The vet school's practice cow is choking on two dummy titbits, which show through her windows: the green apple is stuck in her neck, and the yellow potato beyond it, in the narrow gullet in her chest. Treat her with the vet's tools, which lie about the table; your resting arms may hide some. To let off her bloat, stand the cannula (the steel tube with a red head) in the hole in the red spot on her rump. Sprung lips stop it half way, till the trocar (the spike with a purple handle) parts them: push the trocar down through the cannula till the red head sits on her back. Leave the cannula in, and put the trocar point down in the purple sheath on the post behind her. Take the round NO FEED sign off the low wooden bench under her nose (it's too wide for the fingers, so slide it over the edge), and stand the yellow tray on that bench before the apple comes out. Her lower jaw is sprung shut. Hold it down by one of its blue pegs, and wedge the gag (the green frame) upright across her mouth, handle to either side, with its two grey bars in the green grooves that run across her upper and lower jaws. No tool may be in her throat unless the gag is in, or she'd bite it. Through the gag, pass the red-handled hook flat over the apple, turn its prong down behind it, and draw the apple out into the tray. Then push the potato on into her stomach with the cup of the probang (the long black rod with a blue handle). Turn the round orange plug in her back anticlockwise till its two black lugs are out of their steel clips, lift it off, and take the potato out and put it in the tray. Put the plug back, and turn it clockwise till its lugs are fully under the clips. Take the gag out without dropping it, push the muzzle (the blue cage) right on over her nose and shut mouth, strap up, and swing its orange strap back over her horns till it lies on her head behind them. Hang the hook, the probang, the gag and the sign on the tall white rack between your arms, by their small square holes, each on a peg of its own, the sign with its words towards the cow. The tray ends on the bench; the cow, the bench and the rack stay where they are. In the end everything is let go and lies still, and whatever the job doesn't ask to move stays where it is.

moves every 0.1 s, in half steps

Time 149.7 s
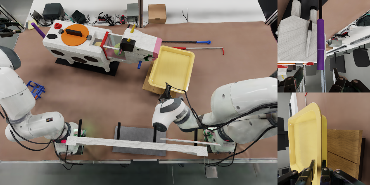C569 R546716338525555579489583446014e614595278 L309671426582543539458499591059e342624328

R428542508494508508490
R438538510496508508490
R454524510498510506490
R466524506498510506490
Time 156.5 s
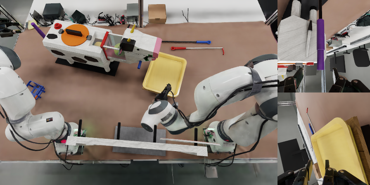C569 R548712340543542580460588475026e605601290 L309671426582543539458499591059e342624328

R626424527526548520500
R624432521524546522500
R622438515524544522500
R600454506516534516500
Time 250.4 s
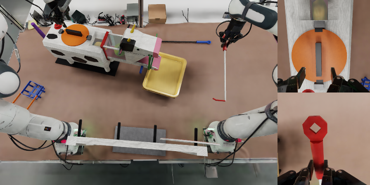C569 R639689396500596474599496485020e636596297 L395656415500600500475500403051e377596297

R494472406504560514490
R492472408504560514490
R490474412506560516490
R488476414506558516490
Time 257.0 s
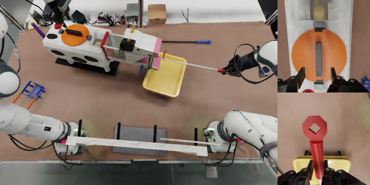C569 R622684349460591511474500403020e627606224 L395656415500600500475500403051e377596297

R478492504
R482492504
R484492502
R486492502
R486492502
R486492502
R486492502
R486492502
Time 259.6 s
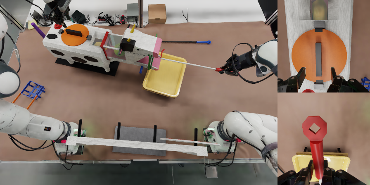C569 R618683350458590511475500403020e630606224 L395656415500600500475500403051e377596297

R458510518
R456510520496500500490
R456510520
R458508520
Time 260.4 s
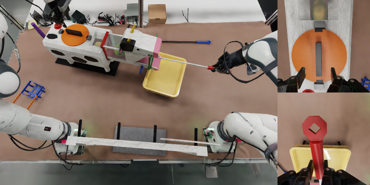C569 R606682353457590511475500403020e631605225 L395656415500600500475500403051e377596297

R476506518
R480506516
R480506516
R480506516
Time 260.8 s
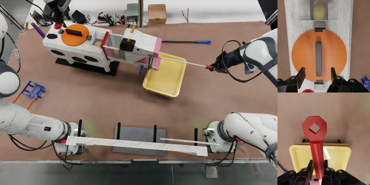C569 R604681353457590511475500403020e631605226 L395656415500600500475500403051e377596297

R480506516
R478506516
R484508516
R488510514
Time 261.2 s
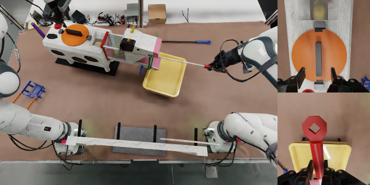C569 R601680354457590511475500403020e631604227 L395656415500600500475500403051e377596297

R494510512
R496510512
R496510512
R496510512
R496510512
R496510512
R496510510
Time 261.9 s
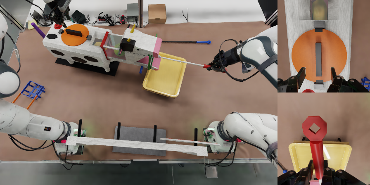C569 R600681355457590511475500403020e631604228 L395656415500600500475500403051e377596297

R498508508
R500504504
hold
hold
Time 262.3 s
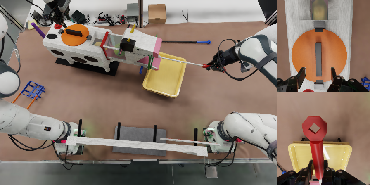C569 R600682356457590509475498403020e631602230 L395656415500600500475500403051e377596297

R504498500
R504498498
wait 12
R484498502
R468498504
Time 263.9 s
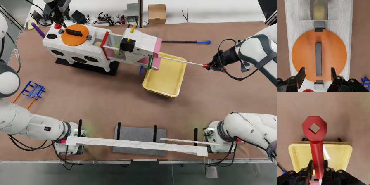C569 R600682356457590510475498403020e631602230 L395656415500600500475500403051e377596297

R454498510
R446498514
R440498518
R436500520
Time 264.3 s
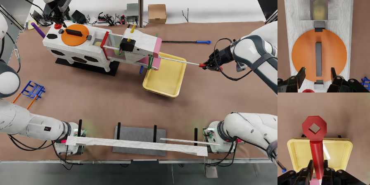C569 R593681356458590511475500403020e629602230 L395656415500600500475500403051e377596297

R426502524
R418504528
R408506532
R400508534
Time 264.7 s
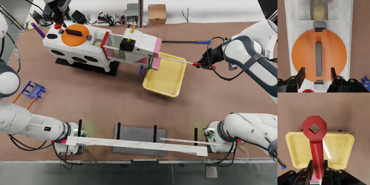C569 R583680359459590512474501403020e629601233 L395656415500600500475500403051e377596297

R396508534
R394508534
R394506534
R394506534
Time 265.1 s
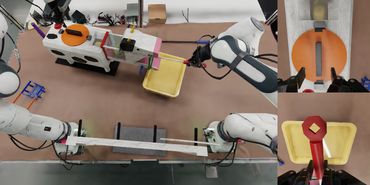C569 R570680362459590512475501403020e627598240 L395656415500600500475500403051e377596297

R394506534496498504490
R394506534496498504490
R394506532496498504490
R394506532496498504490
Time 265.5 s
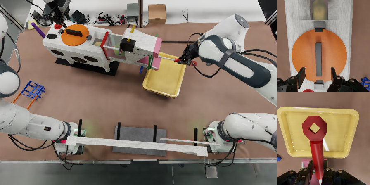C569 R559680365459590511475501403020e626596247 L395656415500600500475500403051e377596297

R420506526
R430508524
R440508524
R444508524
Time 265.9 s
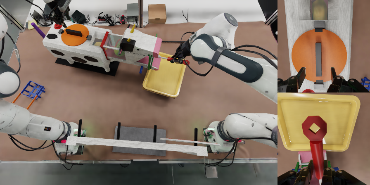C569 R547680367457589510475499403020e625594254 L395656415500600500475500403051e377596297

R452508522
R458510520
R466510520
R472510520
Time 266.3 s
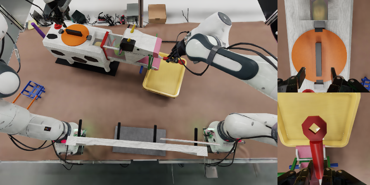C569 R541680368456589510475498403020e624593258 L395656415500600500475500403051e377596297

R474510520
R476510520
R476510520
R478510520
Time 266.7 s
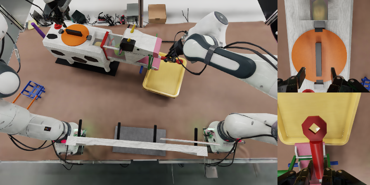C569 R538680369456589510475498403020e624593261 L395656415500600500475500403051e377596297

R484510518
R490510518
R494510516
R496510516
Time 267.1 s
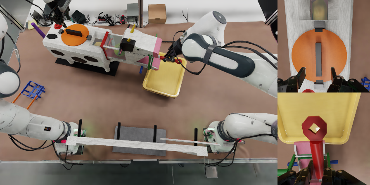C569 R537680369455589509475498403020e624593262 L395656415500600500475500403051e377596297

R496510516
R496510514
R496510512
R498508510
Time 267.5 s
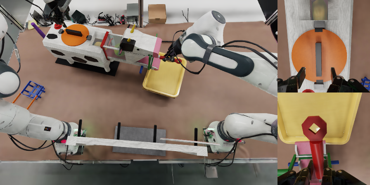C569 R537680370456589509475498403020e624593263 L395656415500600500475500403051e377596297

R498508510
R498508508
R498508508
R498508508
R498508508
R498508508
R498506506
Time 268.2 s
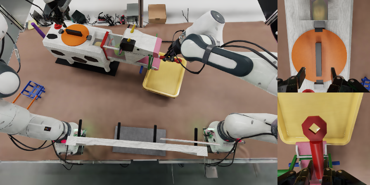C569 R537681371457590510475499403020e624593264 L395656415500600500475500403051e377596297

R498504504
hold
hold
hold
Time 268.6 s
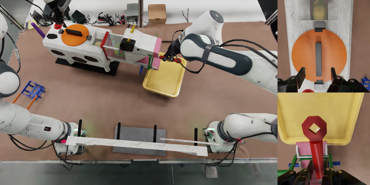C569 R537681371457590509475498403020e624593265 L395656415500600500475500403051e377596297

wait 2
R500500500490502502490
R500500502478502506490
R500500504464500510490
R500500508454500514490
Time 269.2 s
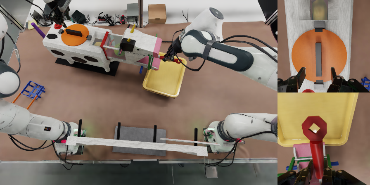C569 R537681371457590502474490404020e624593269 L395656415500600500475500403051e377596297

R498500514446500516490
R494498514444500518490
R488496512442500520490
R484492510442500522490
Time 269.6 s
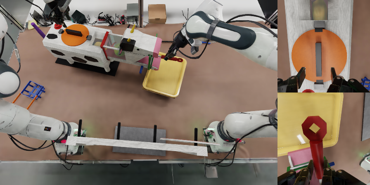C569 R539683373453587482474468409020e626593282 L395656415500600500475500403051e377596297

R480488506442500524490
R480486506442502524490
R480486506440502524490
R482484506440504524490
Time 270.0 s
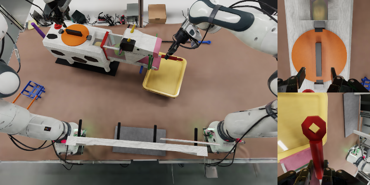C569 R540683374447574458478440423020e628598300 L395656415500600500475500403051e377596297

R482482508440504524490
R482482510442504524490
R482480510442504524490
R482478510440504524490
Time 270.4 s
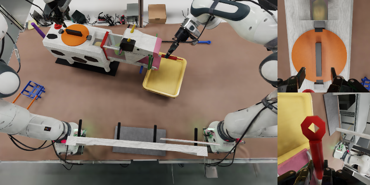C569 R540684375443559443481423439020e630604313 L395656415500600500475500403051e377596297

R482476510440504524490
R484476512440504524490
R484476512442504524490
R486476514442506524490
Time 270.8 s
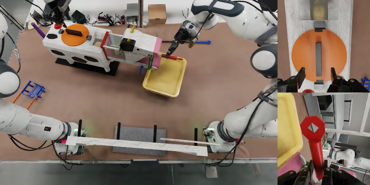C569 R540684376438534429488407466020e633614327 L395656415500600500475500403051e377596297

R486474514442506524490
R488474516442506522490
R488474516448506520490
R488474516454504518490
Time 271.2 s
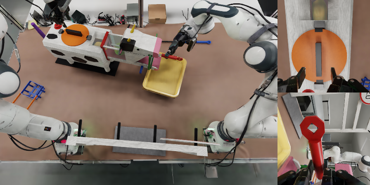C569 R540685376436511424494401490020e635624336 L395656415500600500475500403051e377596297

R506474508468504514490
R526472502480504512490
R542470496488506510490
R554466490492506508490
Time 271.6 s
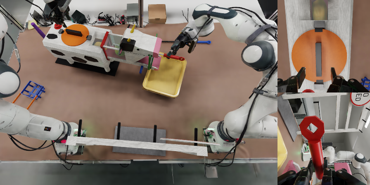C569 R544685377436503423497400499020e637628339 L395656415500600500475500403051e377596297

R560468480494506508490
R564470470496504506490
R564472462498504506490
R564472456502502506490
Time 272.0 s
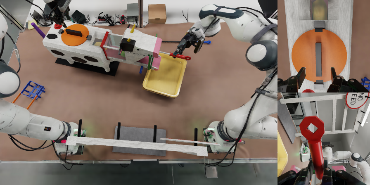C569 R554684378434499424497400503020e641626337 L395656415500600500475500403051e377596297

R566476454504502506490
R566478452504500506490
R568480452504500506490
R568480452504500506490
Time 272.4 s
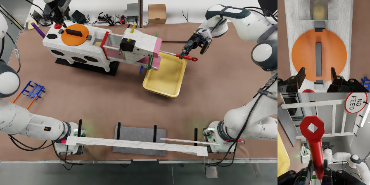C569 R564684375434499425497400503020e645623335 L395656415500600500475500403051e377596297

R568480450504500506490
R568480450504500506490
R568478448504498506490
R566478450504498506490
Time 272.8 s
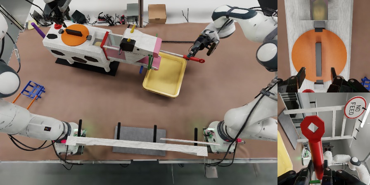C569 R575684373434499425497400504020e648620332 L395656415500600500475500403051e377596297

R564478450504500506490
R564478452504500506490
R564478452504500508490
R564478454504500508490
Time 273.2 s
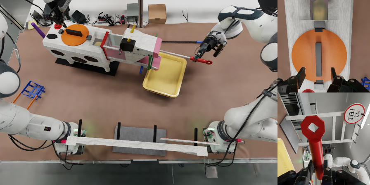C569 R585684369435499424497400504020e651619330 L395656415500600500475500403051e377596297

R562478454504500508490
R560480456506502508490
R556480458506502508490
R556480458506502508490
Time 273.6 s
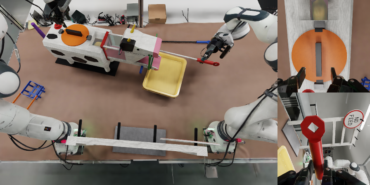C569 R595684367435499424497400504020e653617328 L395656415500600500475500403051e377596297

R554480458504502506490
R554482458504502506490
R554482458504502508490
R554482458506502508490
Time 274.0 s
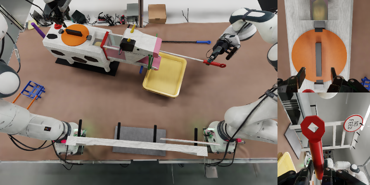C569 R605685364435499424496400504020e656617326 L395656415500600500475500403051e377596297

R552482458506502508490
R550482460506502508490
R532480464506502508490
R528480466504502508490
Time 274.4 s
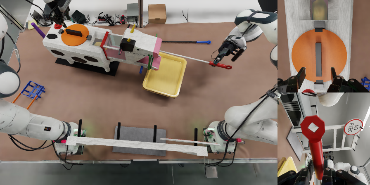C569 R613686362434500425496400504020e658616325 L395656415500600500475500403051e377596297

R524480466504500508490
R524480466504500510490
R518478470506500510490
R514478472506502510490
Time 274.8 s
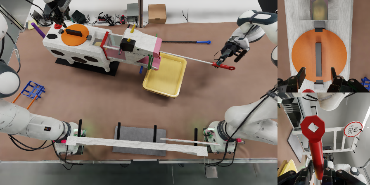C569 R617686360435499424496400504020e659616325 L395656415500600500475500403051e377596297

R512478472506502508490
R512478472506502508490
R514478472506502508490
R514478472504500510490
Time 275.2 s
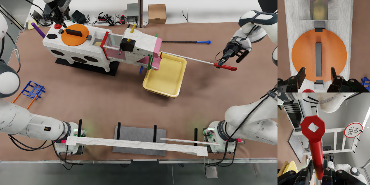C569 R620687360435500424496400504020e660616324 L395656415500600500475500403051e377596297

R510476472504500510490
R504476476504500510490
R498478478506502508490
R496478480506502508490
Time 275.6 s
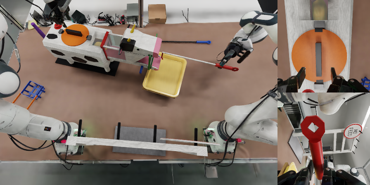C569 R622687359435499424496400504020e660616324 L395656415500600500475500403051e377596297

R494478480506502508490
R494478480506502508490
R494478480506502508490
R494478480506502508490
R494478480506502508490
R494478480504502508490
R494484484502502506490
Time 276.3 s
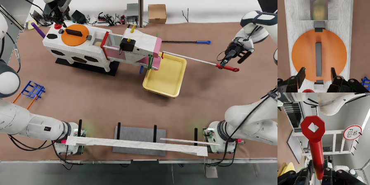C569 R622685357435499424499400502020e660615323 L395656415500600500475500403051e377596297

R494490492
R496494498
R496498500
R496498502
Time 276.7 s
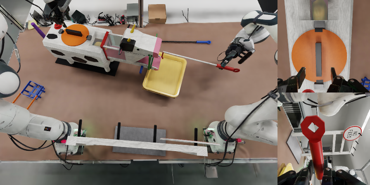C569 R622684356435499424499400502020e659613322 L395656415500600500475500403051e377596297

R496498502
R496498502
R496498504
R496498504
R496498504
R496498504
R496498504
R496498504
R496498504
R496498504
R496498504
R498498502510502498490
R498498500520500494490
R500498498536500488490
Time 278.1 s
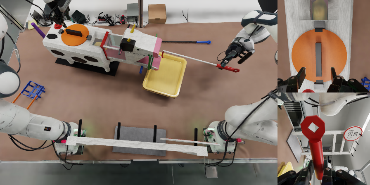C569 R622684357434501425500400498020e659612320 L395656415500600500475500403051e377596297

R502498494546498482490
R506500486554496478490
R510502478556494474490
R512506474558494472490
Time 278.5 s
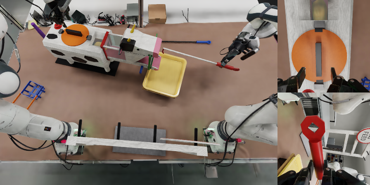C569 R621683357434523429494404474020e653605311 L395656415500600500475500403051e377596297

R514510474556492472490
R516512474556492472490
R516512476556492472490
R516512478556492472490
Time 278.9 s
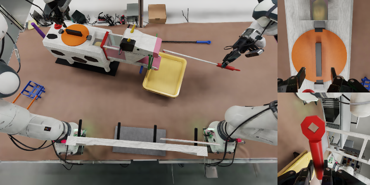C569 R621683356436544437486413453020e646597299 L395656415500600500475500403051e377596297

R518512478556492472490
R516512478556492472490
R514512478556494472490
R510512478556494474490
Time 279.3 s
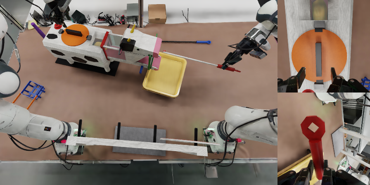C569 R622683355442567453478433429020e636592280 L395656415500600500475500403051e377596297

R506510478558494474490
R502508480558494476490
R496504484558496478490
R492500486560498480490
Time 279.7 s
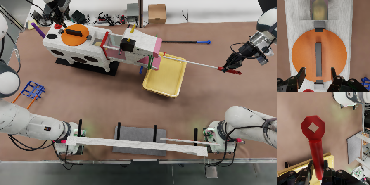C569 R623685352451582472474455414020e625593262 L395656415500600500475500403051e377596297

R490498490560498482490
R490496490560498482490
R490494490560498482490
R490492492554498484490
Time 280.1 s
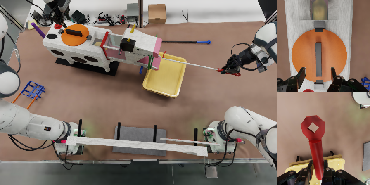C569 R622687351457590495472481406020e616599243 L395656415500600500475500403051e377596297

R492490492548498486490
R494488496534498490490
R494486502524498494490
R494484508516498498490
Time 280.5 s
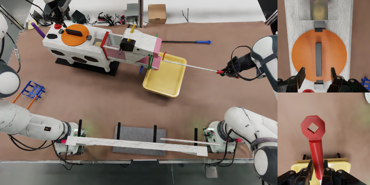C569 R622687348462592508470496405020e611607230 L395656415500600500475500403051e377596297

R494482514510496500490
R494482514508496500490
R492482514508496500490
R492482514508496500490
R492482514508496500490
R492482514508496500490
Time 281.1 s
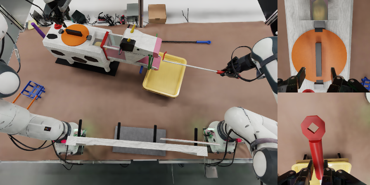C569 R622687348462592509470497405020e611608229 L395656415500600500475500403051e377596297

R492482514508496500490
R492482512506498500490
R494484508
R496486506
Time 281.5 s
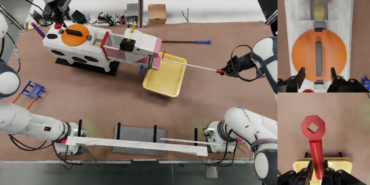C569 R622686349462592511472499404020e612608228 L395656415500600500475500403051e377596297

R498488504
R500490504
R500490504
R500490504
R498490504
R498490504
R498492504
R498492502
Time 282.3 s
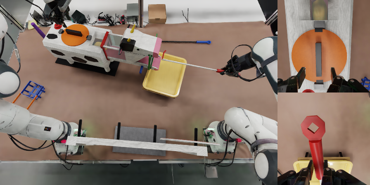C569 R621686350462592511472500404020e612608228 L395656415500600500475500403051e377596297

R498494502
R498494502
R498494502
R498494502
R484492506
R470490510498500502490
R458492512
R452494514
